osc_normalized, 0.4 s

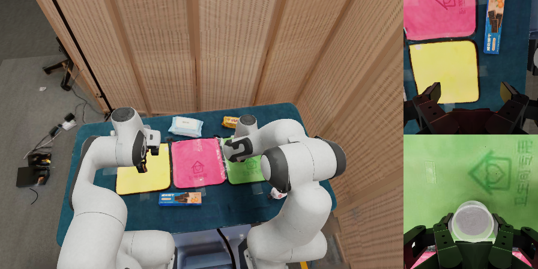R 475 -186 56, 0 -1 -100, -100 -7 0, 54. L 337 255 310, 1 1 -100, -100 -2 -1, 85. Camera -100 25 1194, 53 -1 -85, -4 -100 -1

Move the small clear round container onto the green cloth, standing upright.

[0.001, 0.001, -0.085, 0.000, 0.000, 0.000, 0.66, 0.000, 0.000, 0.000, 0.000, 0.000, 0.000, -1.00]
